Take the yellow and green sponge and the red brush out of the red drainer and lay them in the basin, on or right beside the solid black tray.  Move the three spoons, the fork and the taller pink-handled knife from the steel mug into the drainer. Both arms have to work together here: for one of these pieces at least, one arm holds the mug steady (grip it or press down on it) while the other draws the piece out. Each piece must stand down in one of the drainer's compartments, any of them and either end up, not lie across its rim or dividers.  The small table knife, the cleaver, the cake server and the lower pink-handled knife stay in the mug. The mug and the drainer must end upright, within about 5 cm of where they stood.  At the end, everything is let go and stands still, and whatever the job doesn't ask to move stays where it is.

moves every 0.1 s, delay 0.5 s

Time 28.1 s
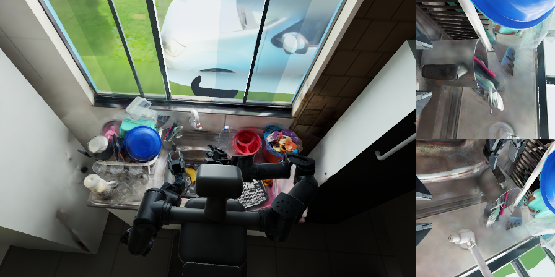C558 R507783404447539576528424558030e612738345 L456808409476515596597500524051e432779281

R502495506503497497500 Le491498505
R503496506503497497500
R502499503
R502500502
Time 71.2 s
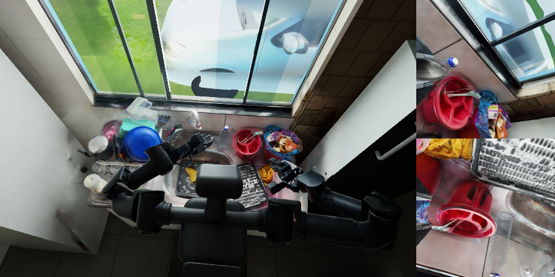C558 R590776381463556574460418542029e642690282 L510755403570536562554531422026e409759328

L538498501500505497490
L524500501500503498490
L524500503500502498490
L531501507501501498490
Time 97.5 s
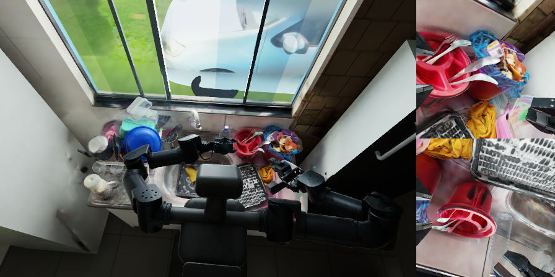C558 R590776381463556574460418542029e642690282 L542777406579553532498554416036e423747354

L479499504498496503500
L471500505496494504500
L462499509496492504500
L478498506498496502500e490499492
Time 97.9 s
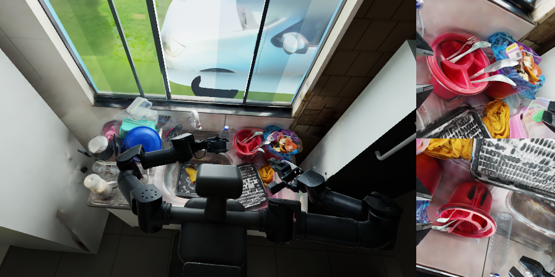C558 R590776381463556574460418542029e642690282 L531778407574559534501549413036e417744352

L478499507498495502496e491500492
L471501507497493502500
L463499511497491503500
L478499507498494502500
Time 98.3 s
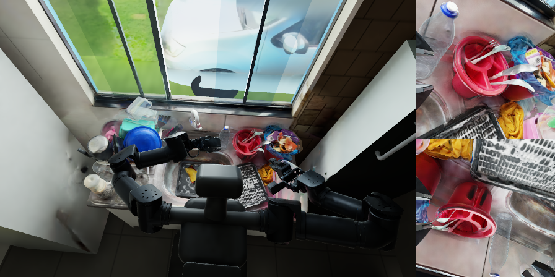C558 R590776381463556574460418542029e642690282 L520779409568564536506544411036e411742349

L479498508499494502500
L472500510497492502500
L464500514497489503500
L477499510499493502500
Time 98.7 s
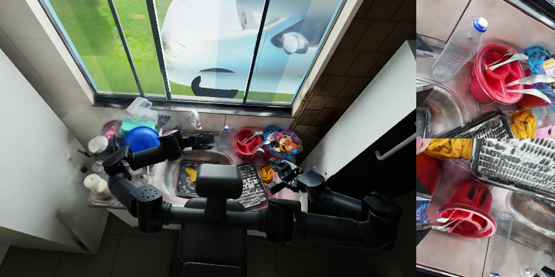C558 R590776381463556574460418542029e642690282 L511779411563567538511541410033e407741346

L478499510499494502493
L471500512497491502493
L463500515497489503495
L477499510499493502500
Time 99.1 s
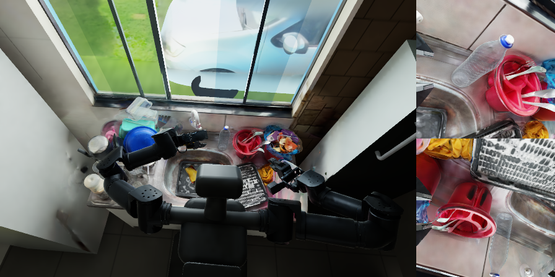C558 R590776381463556574460418542029e642690282 L498779415556572542520537409032e403738344

L477500510499493502500e498503496
L471502512497491502500e498503496
L466502514497489502500
L466503516497488502494
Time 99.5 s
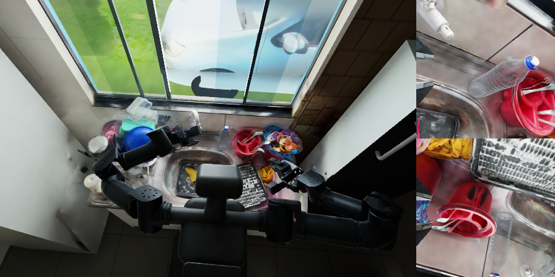C558 R590776381463556574460418542029e642690282 L487779419549575545529535411027e401737342

L466504518498487502494
L469505517498488502500
L472507518498488502500
L474508520499487502500
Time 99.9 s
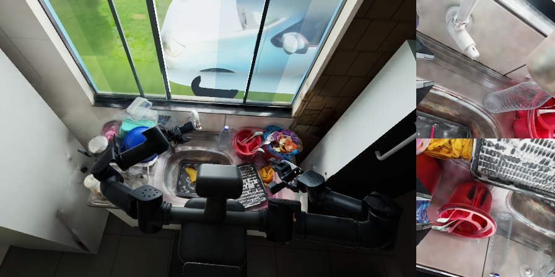C558 R590776381463556574460418542029e642690282 L476779423541577548539533414026e400737341

L478508518500489502500
L488505510500494501500
L490505508499494500500
L489504509500494500500
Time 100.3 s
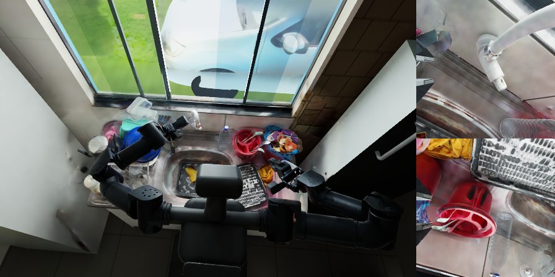C558 R590776381463556574460418542029e642690282 L463781429530580551552531420021e400737340

L489505509500494501500
L491504508500495501500
L494503506500496501500e501496504
L493502506500497501500e500494503
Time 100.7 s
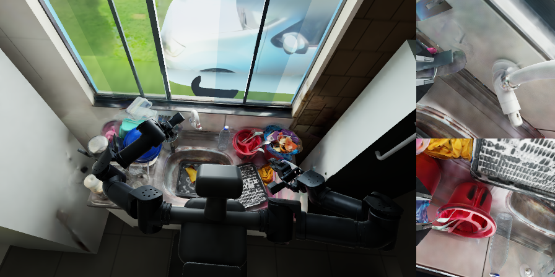C558 R590776381463556574460418542029e642690282 L456784434523581554561531427021e402738342

L492500506500497501500
L493501506500497501500
L495501506500497500500
L496500505
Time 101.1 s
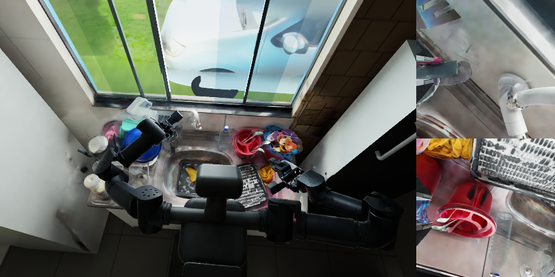C558 R590776381463556574460418542029e642690282 L452786437518582555567531432021e404740343

L497499502
L499498501
L500498501
hold
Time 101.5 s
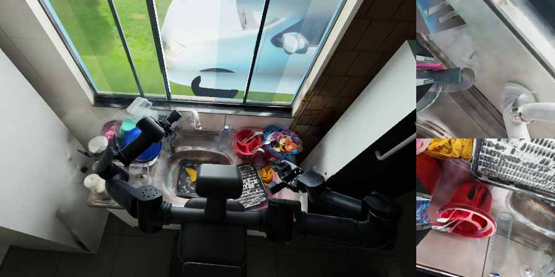C558 R590776381463556574460418542029e642690282 L450787439515582555569531435021e404739344

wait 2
L501503505496502501500
L503508509492505501500
L503510511493504501500
L501509509496502501500
L502509506
L501506503
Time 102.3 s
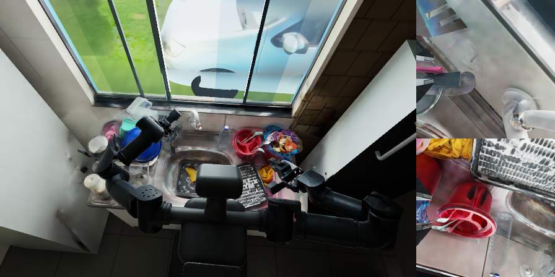C558 R590776381463556574460418542029e642690282 L449788440514583554569530435021e405739345

L501505502
L501506503
L501508503
L501508503
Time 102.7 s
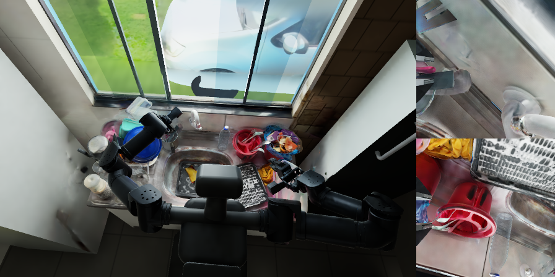C558 R590776381463556574460418542029e642690282 L450791443517587547566525429021e408736350

L500507502
L500505500499501500479
L500504499499501500479
L499503499499500500488
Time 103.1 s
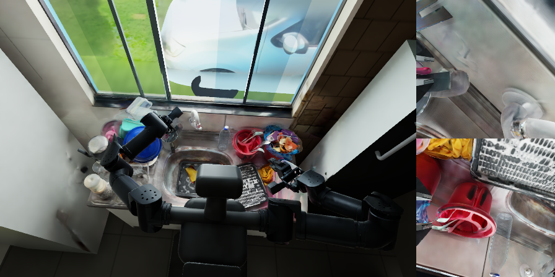C558 R590776381463556574460418542029e642690282 L451793445516587547566525429021e409736351

L498502499499500500492
L498502499499500501492
L499502499500500501492
L499502499
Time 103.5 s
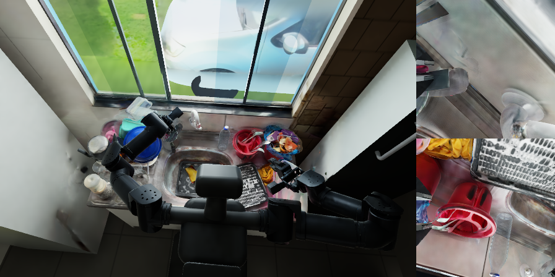C558 R590776381463556574460418542029e642690282 L451795446517587546566525429010e410736351

hold
hold
hold
hold
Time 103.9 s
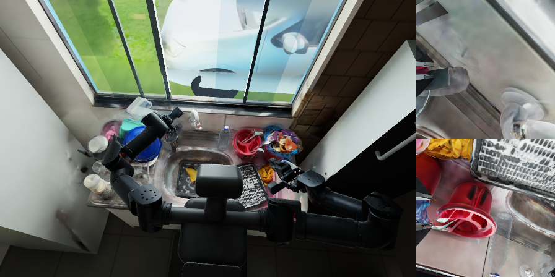C558 R590776381463556574460418542029e642690282 L451795446517587546565525428009e410736351

L501491502500500499492
L502481505502500499492
L503466505505500498492
L504456503508500497492
L503452500509500497492
L503453498510500496492
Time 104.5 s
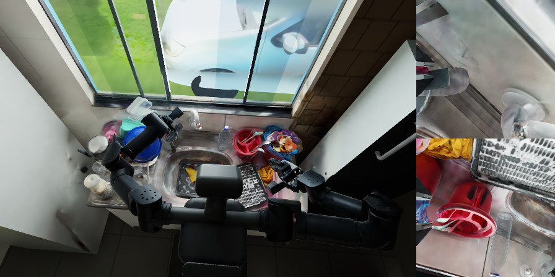C558 R590776381463556574460418542029e642690282 L451795446517587546565525429009e410736351

L502453493510501495492
L500452489510501495492
L498450486511502494492
L499449484512502494492
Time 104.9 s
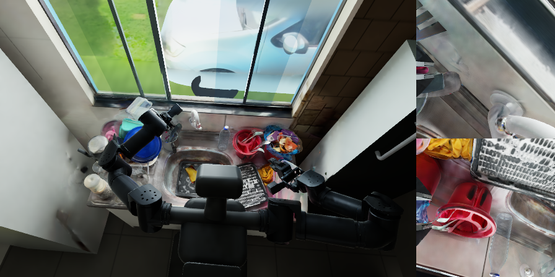C558 R590776381463556574460418542029e642690282 L452783445519584551566527430009e407734350

L497468491508501497492
L500487498503501499492
L501497501
L501496502
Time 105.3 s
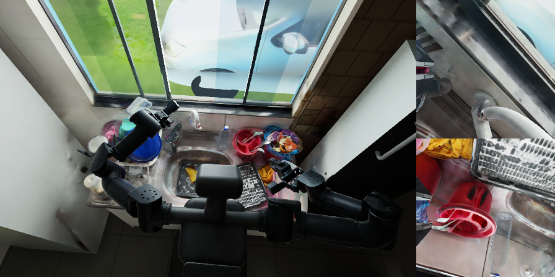C558 R590776381463556574460418542029e642690282 L452766441524576561567532433009e401732345

L501496502
L501495502
L500496501
L500498501
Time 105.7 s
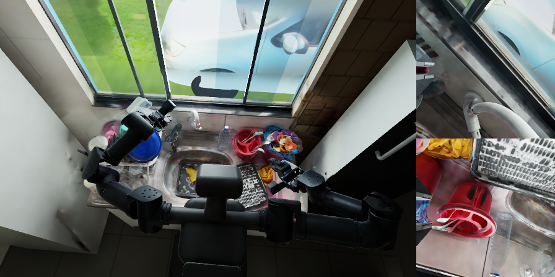C558 R590776381463556574460418542029e642690282 L452757438528570566568534435009e397731340

hold
hold
hold
L511502490499503500492
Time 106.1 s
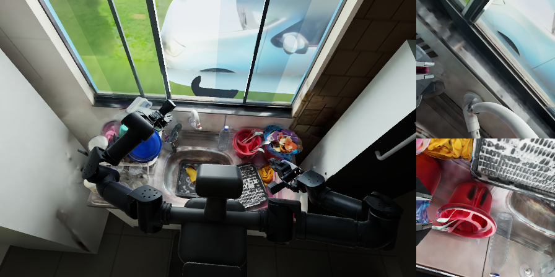C558 R590776381463556574460418542029e642690282 L452756438528570566567535435009e397731340

L522505480499505500492
L528507474499507500492
L528508473498508500492
L528508473498508500492
L528507474499507500492
L529506475499508500492e500498501
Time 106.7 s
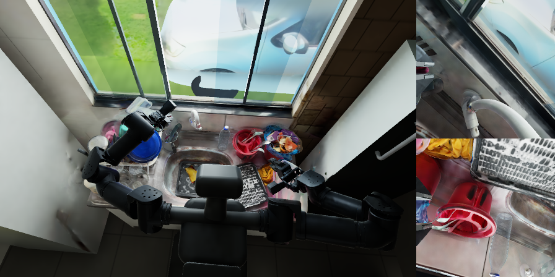C558 R590776381463556574460418542029e642690282 L453756437529570566567534434009e397731340

L530504475500508499492e499496501
L528502477501508500492
L531502477501509499492
L533501478502509498492
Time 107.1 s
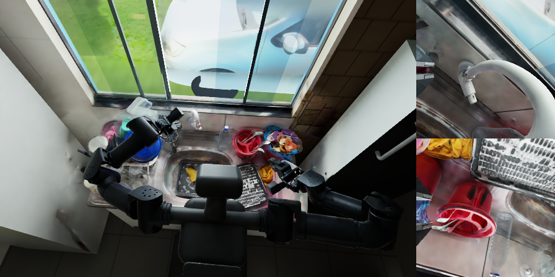C558 R590776381463556574460418542029e642690282 L465759426536571561559533426009e397733339

L533501478502509498492
L533501477502510498492e503500504
L534499478502510497492e503499504
L532498480503510498492
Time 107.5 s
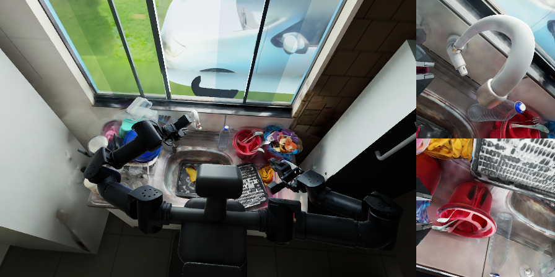C558 R590776381463556574460418542029e642690282 L477760418543570557551533421009e398733340

L533497481503510497492
L534497480503510497492
L534498481503509497492
L536498483504509497492
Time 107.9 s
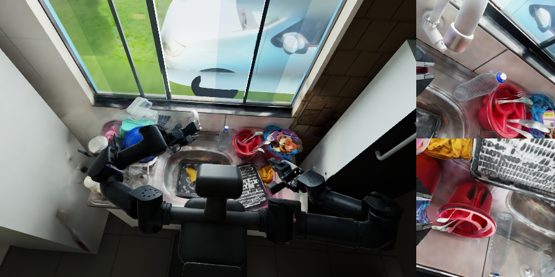C558 R590776381463556574460418542029e642690282 L490759410552567553542534416009e400735341

L537499486504508497492
L537499487503508497492
L538500491504507497492
L538501495504506497492
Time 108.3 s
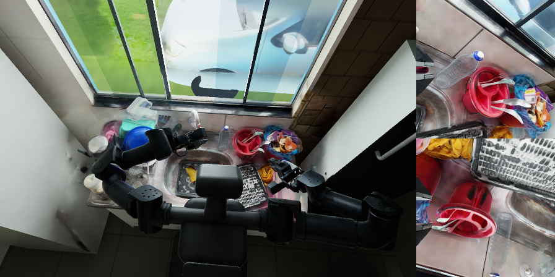C558 R590776381463556574460418542029e642690282 L502758404560562550534536413009e402736343

L538502495503506497492
L537502499504505497492
L537503502504504497492
L537505503504503498492
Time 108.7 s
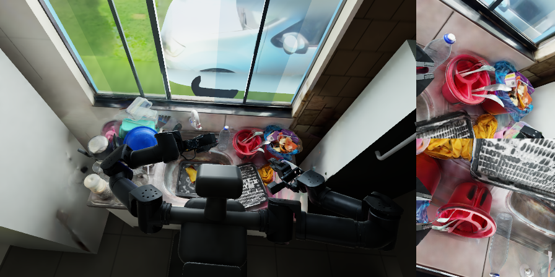C558 R590776381463556574460418542029e642690282 L516756400568557546526540412009e408739348

L537505504504503498492
L537504504504503497492
L533504505503502498492e526509506
L522504503502502499492e518507503
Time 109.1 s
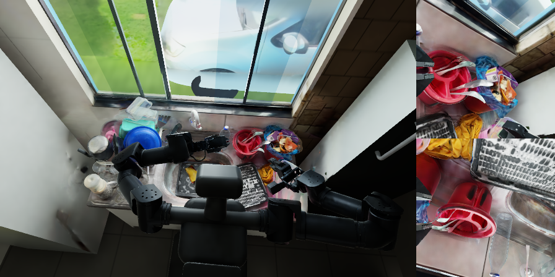C558 R590776381463556574460418542029e642690282 L533756400575549544521546414009e418743354

L518504501501502499492
L517505502501501499492
L517504501501501499492
L514502501501501499492
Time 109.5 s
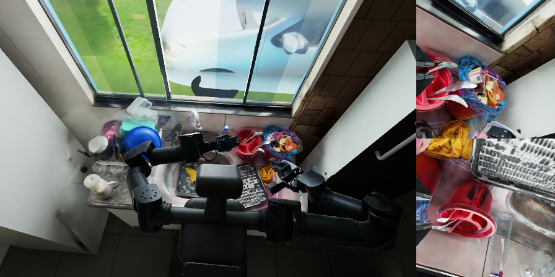C558 R590776381463556574460418542029e642690282 L547757403578543545520551416009e428745358

L511502501501501499492
L509502501
L508502501501501500492
L508501501
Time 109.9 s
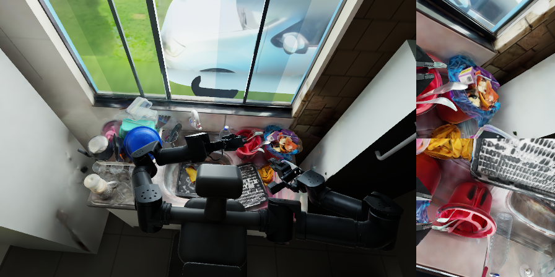C558 R590776381463556574460418542029e642690282 L555757404580541545519553417009e434747359

L508502500501501500492
L508502500
L505502500
L502501499
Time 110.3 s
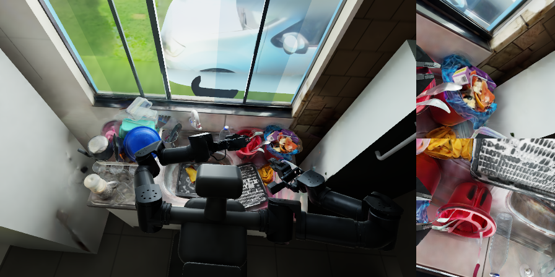C558 R590776381463556574460418542029e642690282 L559758405581539544519554418009e437747360

hold
hold
hold
hold
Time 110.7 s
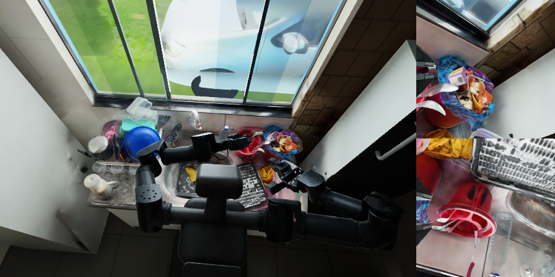C558 R590776381463556574460418542029e642690282 L562758406581538544519555418009e439747361

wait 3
L499515503
L498529506
L495531507
L497532504
L500534503
L498535502
L498530502
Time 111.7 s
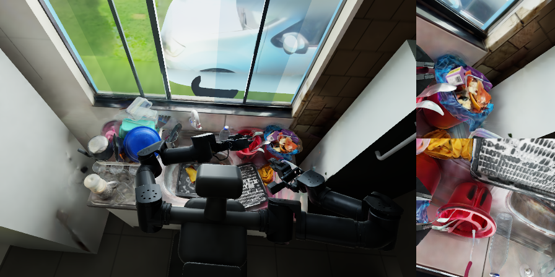C558 R590776381463556574460418542029e642690282 L562760406582537544518555419009e439748360

L499525503
L499525503
L500520501e502510492
L499516501e501510493
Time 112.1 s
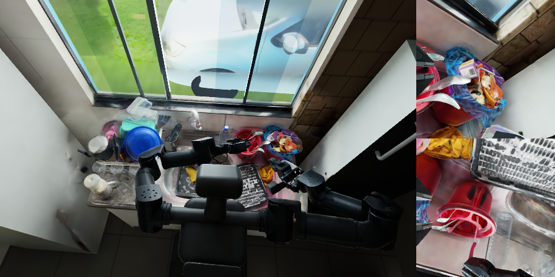C558 R590776381463556574460418542029e642690282 L562772408582538544518555419009e438751358

L499513500
L499510502
L500509502
L500510501
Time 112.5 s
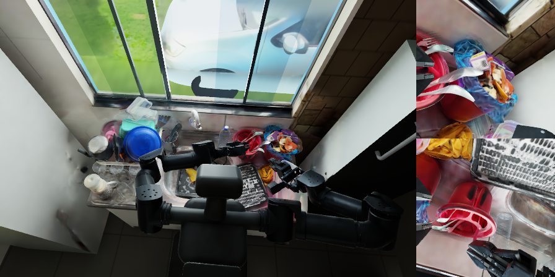C558 R590776381463556574460418542029e642690282 L562781409581538544518555419009e439754355

L499510501
L499509501
L499506501500499500520
L499504500500499500520
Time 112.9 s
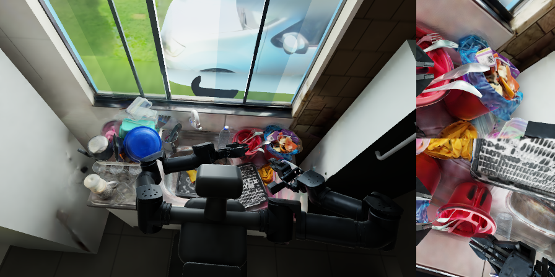C558 R590776381463556574460418542029e642690282 L562785409581538544518555418009e439757354

L500503500500500500517
L500502500500500500505
L499502500
L499502500
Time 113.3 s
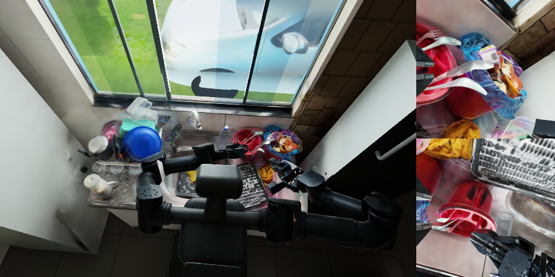C558 R590776381463556574460418542029e642690282 L562788409581538544518555418010e440757353

hold
hold
hold
hold
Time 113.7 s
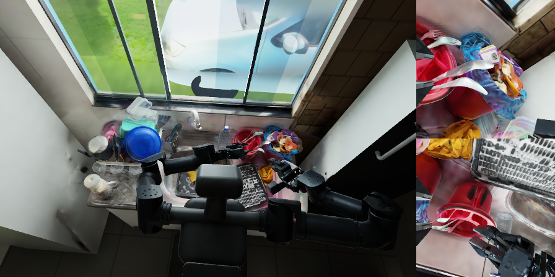C558 R590776381463556574460418542029e642690282 L562788409581538544519555419027e440758353

hold
L488493494
L477486488
L476482487
L473475481
L466469475
L463464472
L463464471
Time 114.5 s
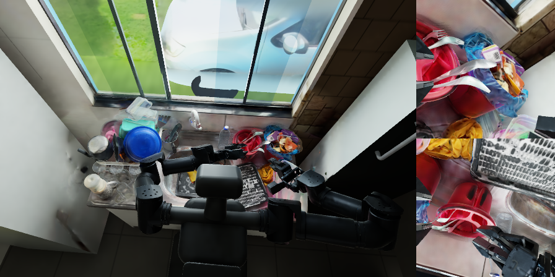C558 R590776381463556574460418542029e642690282 L559787407581539545519555419027e436757352

L479477482
L494490494e494501494
L500498499e501504497
L502498498
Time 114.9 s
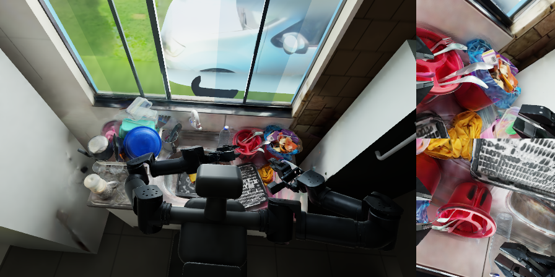C558 R590776381463556574460418542029e642690282 L546778399581539545519555418027e424754349

L502498498
L501498499
L501498499
hold
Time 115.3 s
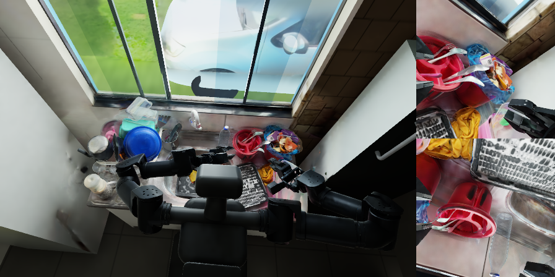C558 R590776381463556574460418542029e642690282 L539771393581539545519555419027e415751345

hold
hold
hold
hold
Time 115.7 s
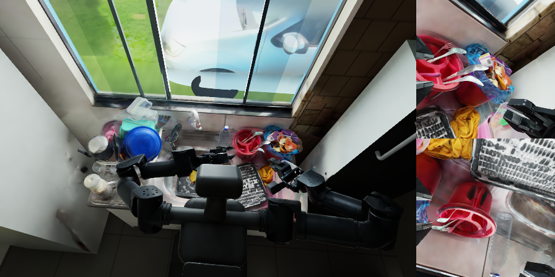C558 R590776381463556574460418542029e642690282 L539771393581538545519555419027e416752345

hold
hold
hold
hold
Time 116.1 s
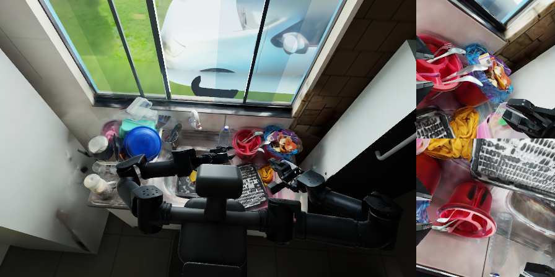C558 R590776381463556574460418542029e642690282 L539771393581538545519555419027e416752345

hold
hold
hold
hold
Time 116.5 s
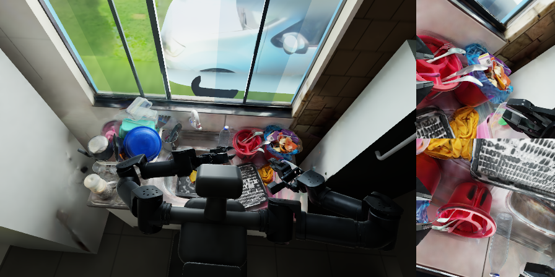C558 R590776381463556574460418542029e642690282 L539771393581538545519555419027e416752345

hold
